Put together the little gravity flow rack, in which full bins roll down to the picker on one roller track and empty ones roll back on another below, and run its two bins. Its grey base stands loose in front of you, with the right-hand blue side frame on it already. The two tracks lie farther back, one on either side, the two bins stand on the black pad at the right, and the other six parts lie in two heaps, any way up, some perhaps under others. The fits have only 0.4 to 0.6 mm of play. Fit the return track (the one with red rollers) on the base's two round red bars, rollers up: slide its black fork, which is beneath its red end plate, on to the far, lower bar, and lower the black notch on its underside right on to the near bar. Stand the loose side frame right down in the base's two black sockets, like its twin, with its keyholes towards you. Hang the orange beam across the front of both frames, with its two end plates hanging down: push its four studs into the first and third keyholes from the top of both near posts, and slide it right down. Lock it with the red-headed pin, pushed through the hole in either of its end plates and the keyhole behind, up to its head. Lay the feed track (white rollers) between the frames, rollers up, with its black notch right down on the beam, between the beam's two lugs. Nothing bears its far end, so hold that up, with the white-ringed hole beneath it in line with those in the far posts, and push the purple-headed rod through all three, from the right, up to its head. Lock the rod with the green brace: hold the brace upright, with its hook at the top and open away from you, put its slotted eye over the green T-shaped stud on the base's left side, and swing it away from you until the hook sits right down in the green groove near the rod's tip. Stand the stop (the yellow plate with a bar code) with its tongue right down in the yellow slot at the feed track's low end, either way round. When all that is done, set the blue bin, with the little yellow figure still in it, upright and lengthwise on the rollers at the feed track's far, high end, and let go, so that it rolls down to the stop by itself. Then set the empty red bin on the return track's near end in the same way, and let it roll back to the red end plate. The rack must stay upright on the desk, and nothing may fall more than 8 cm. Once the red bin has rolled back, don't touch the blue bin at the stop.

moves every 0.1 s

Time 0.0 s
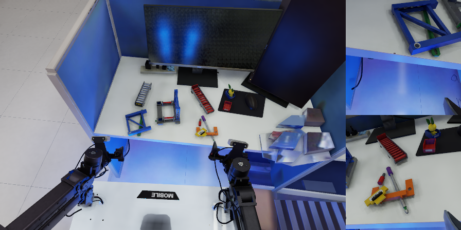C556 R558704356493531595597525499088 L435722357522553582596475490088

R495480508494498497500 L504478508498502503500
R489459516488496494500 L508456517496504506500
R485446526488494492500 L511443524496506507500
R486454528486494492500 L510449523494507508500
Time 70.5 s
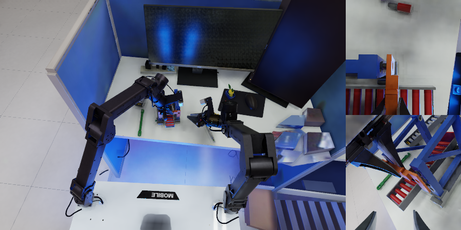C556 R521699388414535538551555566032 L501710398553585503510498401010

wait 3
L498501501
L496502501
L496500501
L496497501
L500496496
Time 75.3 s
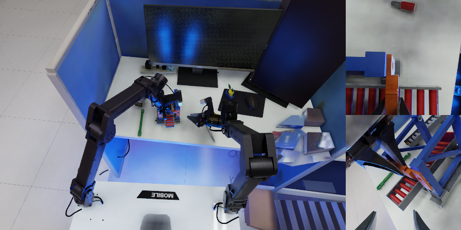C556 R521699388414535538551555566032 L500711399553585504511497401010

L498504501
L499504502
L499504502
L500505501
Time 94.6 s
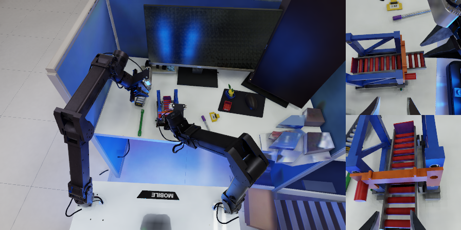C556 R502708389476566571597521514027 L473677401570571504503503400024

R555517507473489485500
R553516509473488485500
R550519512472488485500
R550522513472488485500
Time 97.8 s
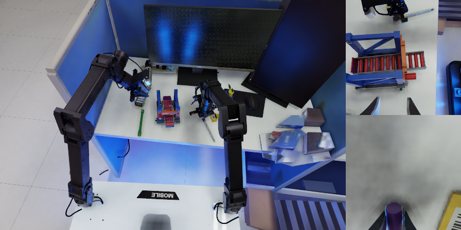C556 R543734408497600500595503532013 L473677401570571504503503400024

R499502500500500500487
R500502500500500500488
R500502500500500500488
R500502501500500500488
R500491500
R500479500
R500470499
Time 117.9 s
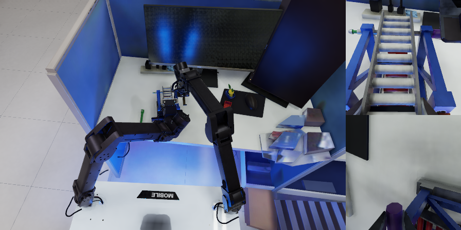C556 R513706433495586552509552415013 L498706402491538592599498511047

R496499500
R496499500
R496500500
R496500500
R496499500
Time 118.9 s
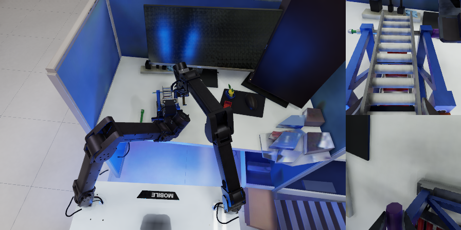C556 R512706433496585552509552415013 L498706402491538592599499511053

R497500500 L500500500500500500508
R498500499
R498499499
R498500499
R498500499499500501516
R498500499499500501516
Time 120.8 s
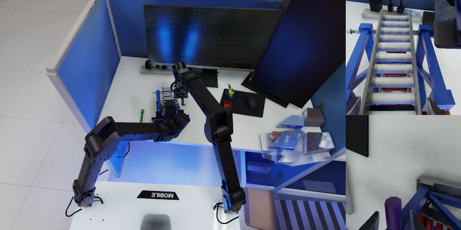C556 R511706432495586551508552415027 L498706401491538592599499511057

R506475484501500498500 L503489474
R514475472502498496500 L497482475495503500500
R520484463502495495500 L487478484490505501500
R523499455503490492500 L475477495482510502500
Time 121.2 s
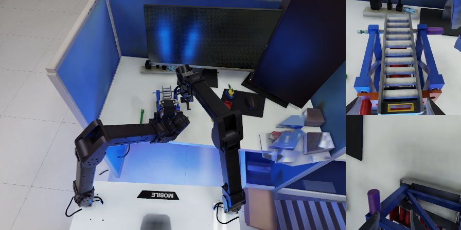C556 R518701419498586551514550415027 L496699394495545589600500506057

R523505451505487491500 L471478500477514503500
R516508449506483488500 L470477502475516504500
R509510449507480486500 L471479500474518505500
R497514448507476483500 L472482498474518505500
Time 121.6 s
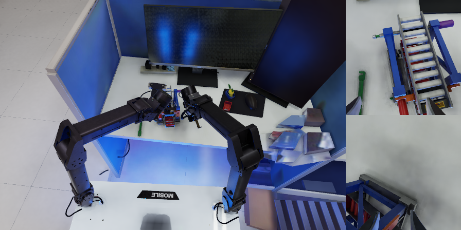C556 R523706397501584554540549423027 L484688397506569572599503488057

R490516449508474481500 L472483496476517504500
R476518454508472479500 L478486494479515503500
R468519460508472478500 L483490494482513503500
R456519470508473479500 L489497494487509503500
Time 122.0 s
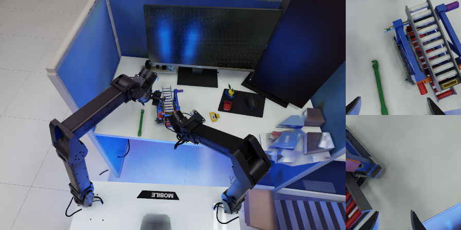C556 R512714379502580560576538448027 L475680398513583554596503473057

R450518478507475480500 L494500494491506502500
R445517489507477481500 L498501495494504501500
R442514496507479483500 L500502496496503500500
R441511503506482485500 L501502497
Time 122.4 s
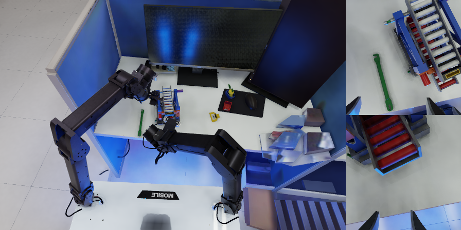C556 R490721375501576566595520476027 L473680397513586549595503469057

R440510507505483486500 L501501498
R444509512504486488500 L502501498
R447508514503488489500 L502501498
R457505514503491491500 L501501498
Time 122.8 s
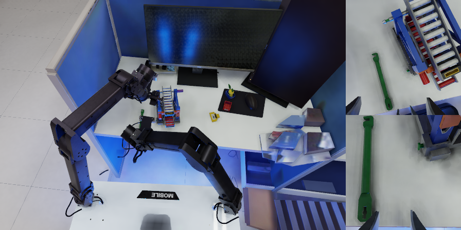C556 R467725380499573569599508493027 L473680397514587548595502468057

R466504512502493493500
R479502508501496494500
R487501505501497496500
R495500501501498497500
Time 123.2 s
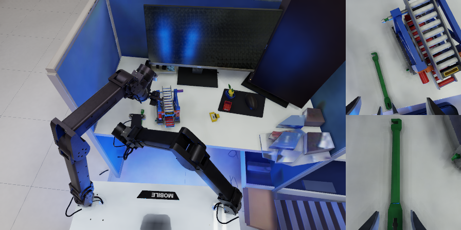C556 R459726384499572569600503499027 L474680396514587547595502468057

hold
hold
hold
R499508508
R498516516
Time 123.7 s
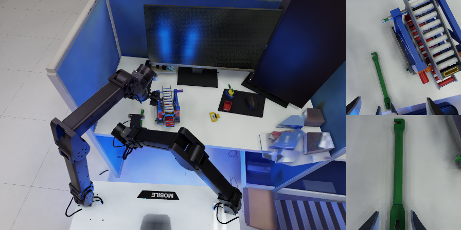C556 R459727384499572569600502500027 L474680396514587547595502468057

R499518518
R499514517
R497508512
R496505507
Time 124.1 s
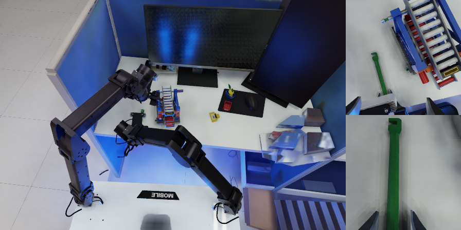C556 R460733391501572570600500499027 L474680396514587547595502468057

R497503504
R498502502
R498501501500499502473
R498501501500499501473
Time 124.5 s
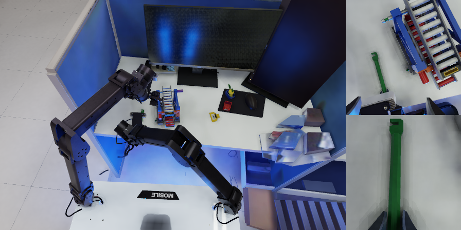C556 R459734391500571570600501499012 L474680396514587547595502468057

R499501500499499501486
R499500500499500501491
R499500500499500501491
R499500500499500501491
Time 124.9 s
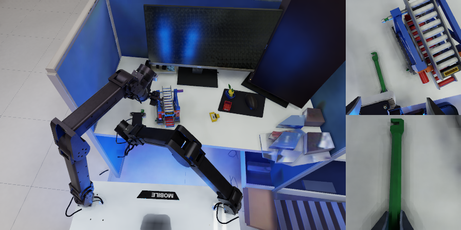C556 R459734392499572570600501500010 L474680396514587547595502468057

R500489499
R500478499
R500469500
R499464501
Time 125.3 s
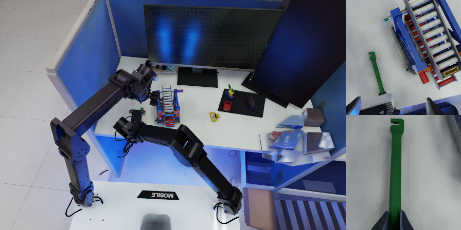C556 R459727391499572569600501500010 L474680396514587547595502468057

R501477500
R502490500
R501497500
R501497500
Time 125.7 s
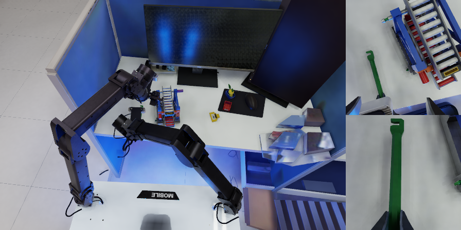C556 R459723391499572569600501500010 L474680396514587547595502468057

R500497500
R500497501
R500497501
R500497501
R500497500
R500498500
R501498501
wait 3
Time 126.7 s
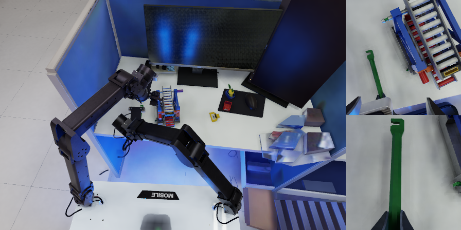C556 R459723391499572569600501500010 L474680396514587547595502468057

hold
R512491494503490488491
R524481489506481476491
R528473487508475470491
R527474487509474468491
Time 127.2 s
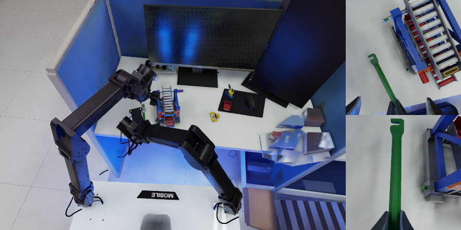C556 R467717387502569573596478517010 L474680396514587547595502468057

R528476487508474467491 L503503494492493492495
R528476487508473467491 L506505489483487484495
R527475487508473467491 L508508486477482479492
R526475488508473467491 L508510484475482479495
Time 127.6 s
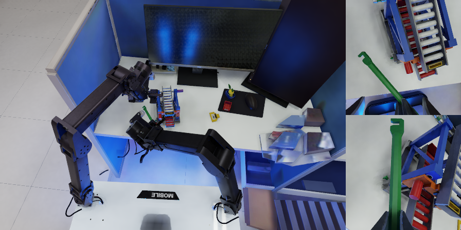C556 R478707381504561579568441543010 L475681393523591535597483481051

R526476487508473467491 L509509483474482479493
R527476487508474467491 L510508484474482479494
R525477487508475468491 L510507484475482479492
R523478488507475469491 L510507484475482479494
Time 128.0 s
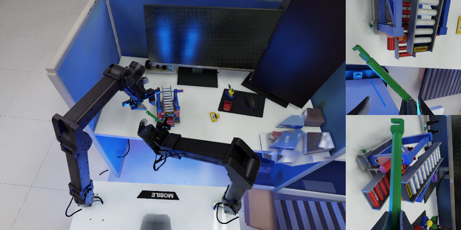C556 R491696375499552585517416552010 L478684387543590509588457517041

R518483490506479474491 L511506485475481478492
R513487492504482479491 L511502487476481477495
R507494495502487485491 L512501487476482477493
R504497497501491490491 L512501488476482478495
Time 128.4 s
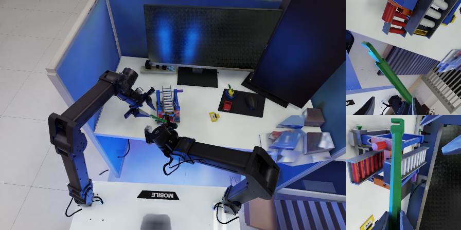C556 R497690372495549587487413548010 L481686381564577494567448552032

R500502498500495495491 L511501488477483478500
R498503499499497498491 L511500489478483478500
R497504500 L510498492481486481500
R497504500 L509497494484488484500
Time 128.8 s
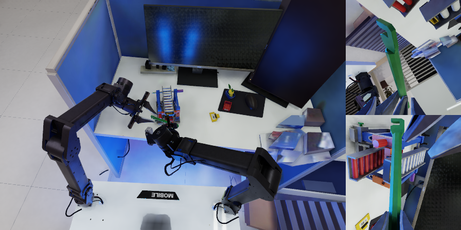C556 R498690371495548587483413547010 L483687377581559491543453577031

R497504500 L506496497489492489500
R497504500 L504496498492495492500
R497503500 L502497499496497495500
R498503500 L502498500498499497500
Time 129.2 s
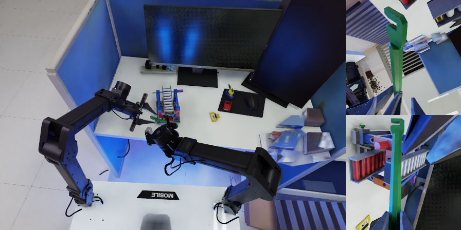C556 R497690371494549587482414548010 L484687377585552492534457584031

L501497501
L501497500
L501497499
L501497499
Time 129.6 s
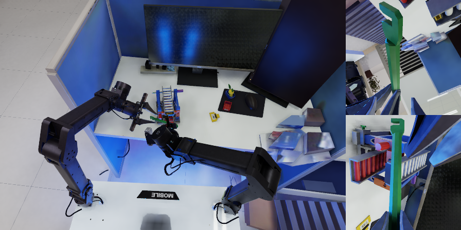C556 R497691371494549587482414548010 L484687377585551492534457584031

hold
hold
hold
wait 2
L507505500
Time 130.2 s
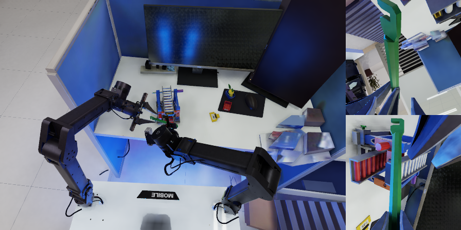C556 R497691371494549587482414548010 L485686377586550491533457584031

L512509500
L514511500
L511510501
L509508502
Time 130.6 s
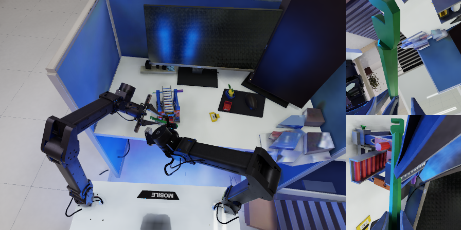C556 R497691371494549587482414548010 L489688376586549491534457584031

L507508502
L506508501
L506508501
L507507501
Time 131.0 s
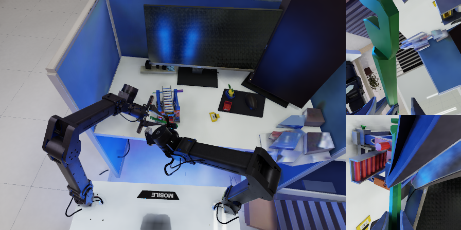C556 R497691371494549587482414548010 L492690376586549491534457584031

L505506501
L502506502
L501505502500499501470
L500505501500499501470
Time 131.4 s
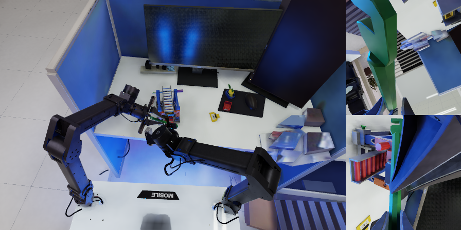C556 R497691372494549587482414548010 L493691376586549490533458584013

L500504501500499501485
L500503502501499501491
L500503502501499501491
L500503502501499501491
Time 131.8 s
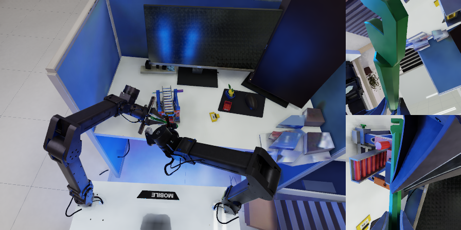C556 R497691372494549587482414548010 L493691376587549490533458584010

L499502502
L499502502
L500502502
L499501502
L499501502
L500501502
L500501501
L499501502
L499501502
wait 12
L491506500512504506491
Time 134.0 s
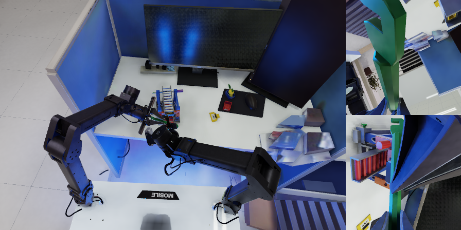C556 R498691372494550587482414548010 L493691376586549491533458584010

L482511499525509512491
L477515501533512517491
R506499502501502498491 L475520505535512519491
R510499503502504496517 L474525509535512521490
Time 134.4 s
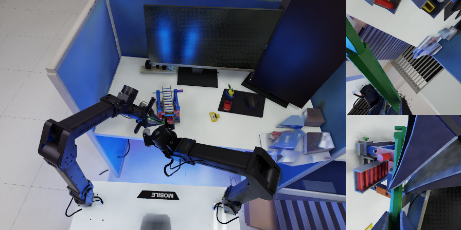C556 R494691370488551585484414549012 L489691374580559500550433555013

R511499503502504496517 L471528514536510523488
R514497505503506496513 L470531517536508525488
R508500504501504498500 L482517505530514517489
R500499486 L494504505531518511490
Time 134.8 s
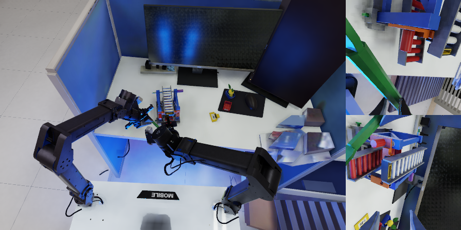C556 R498689371495548588483413547027 L478703382560576526574435518012

R501492474 L496504507531518511490
R499488485493496506500 L497505509531519511490
R498490503488493511500 L499504511532519512490
R494493516483490516500 L500504513532519512490
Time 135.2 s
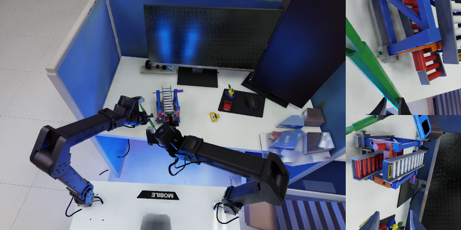C556 R498684369486554583489416553027 L473709387551572547585452480012

R489494521480487519500 L502504514532519512490
R487494523479485520500 L503504517532519512490
R486495523478484520500 L505505519532519512490
R485496521478484519500 L509504519530518511490
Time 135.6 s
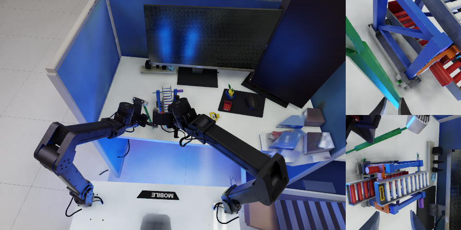C556 R496680381461565565501429571027 L472714395549558565586482451011

R485495520478484520500 L511502520527517510490
R486494518478484520500 L515500512517513505490
R487493517479485520500 L518499502507509501490
R488495512482487517500 L519499496501507498490
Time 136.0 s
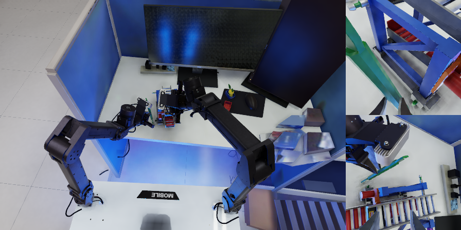C556 R494677390439565545504446584027 L473716401549549572583500444011

R490495508484489515500 L518500495500507497490
R492496502488491511500 L514500496500506497490
R493498499492493508500 L513499495499506497490
R495499496495496505500 L512498495499506497490
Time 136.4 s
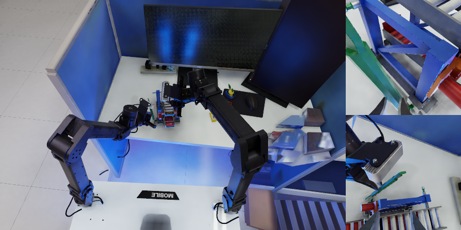C556 R493676395427561531504458591027 L475716401549549572582501443011

R496499495496497503500 L511498494499507497490
R496499495497497502500 L510499494498507497490
R496500495497497502500 L510499494498506497490
R496501495497497502500 L511499493498506497490
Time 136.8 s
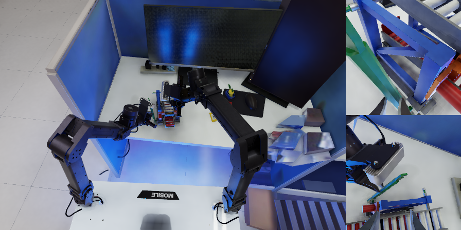C556 R492675395427561530503459591027 L476716401550548572582501442011

R496501495498497503500 L508500494498505497490
R497500496499498502500 L506500495499504498490
R498500498 L505499497500503498490
L504499498
